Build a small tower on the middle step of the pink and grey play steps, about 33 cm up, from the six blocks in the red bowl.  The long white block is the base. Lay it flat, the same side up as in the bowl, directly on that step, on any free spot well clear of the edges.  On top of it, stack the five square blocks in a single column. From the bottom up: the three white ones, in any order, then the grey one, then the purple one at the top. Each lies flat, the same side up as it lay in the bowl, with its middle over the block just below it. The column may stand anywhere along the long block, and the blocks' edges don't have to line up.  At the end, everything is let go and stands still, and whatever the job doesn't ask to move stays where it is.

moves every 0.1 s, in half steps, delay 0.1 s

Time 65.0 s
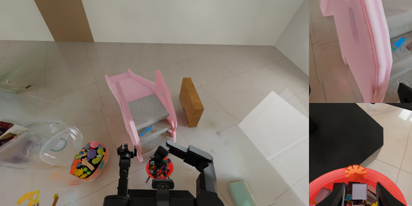C548 R495771324454572448425500566037e586739335 L449775376498536593600503501099e438787259

R501512501
R501512504
R501512504
R498514504
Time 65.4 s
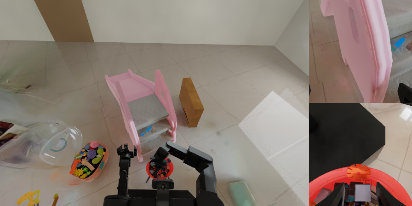C548 R495773323455572448424500565037e586741334 L449775376498536593600503501099e438787259

R497514506e500502500
R497512503e499498501
R501510504
R503514503
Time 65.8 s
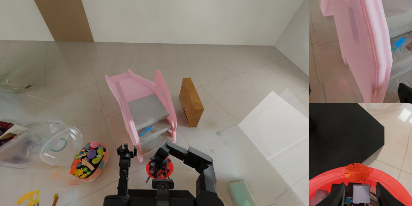C548 R495775323453571448425499566037e586742333 L449775376498536593600503501099e438787259

R501510504
R500506503
R499504501
R497504500
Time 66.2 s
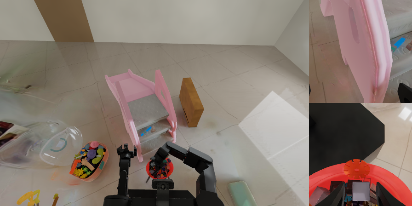C548 R495776324454572448425499566037e586742333 L449775376498536593600503501099e438787259

R497504500
hold
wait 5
R500500500500500500474
R500500500500500500474
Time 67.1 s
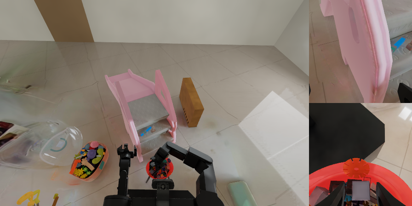C548 R495777324454572448425500566030e586742333 L449775376498536593600503501099e438787259

R500500500500500500487
R500500500500500500492
R500500500500500500492
R500500500500500500492
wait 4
R500488500
R500478500
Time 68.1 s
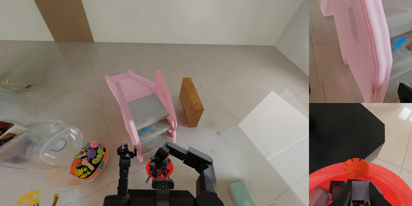C548 R495777324454572448425500567019e586741333 L449775376498536593600503501099e438787259

R501450501
R503426506
R509432543507510499490
R513454571504524499490
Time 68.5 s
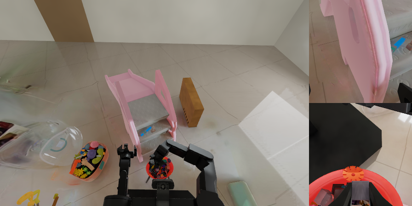C548 R494767326452571448427501568019e587735336 L449775376498536593600503501099e438787259

R517478590500548500490
R513492607500566500490
R518500597501566501490
R514504579500564503490
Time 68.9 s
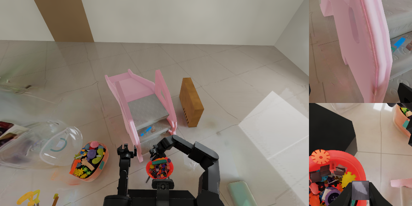C548 R495764345438573470456501590019e594732335 L449775376498536593600503501099e438787259

R512498570501562501490
R510492561503560503490e526526472
R505488560504560504490
R507492556503558503490
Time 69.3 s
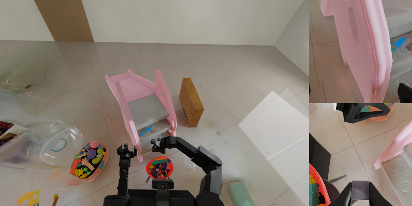C548 R497767363432573503506501600019e599739329 L449775376498536593600503501099e438787259

R506492554503558503490
R500490557503558503490
R489486556503556506490
R482486557504556507490
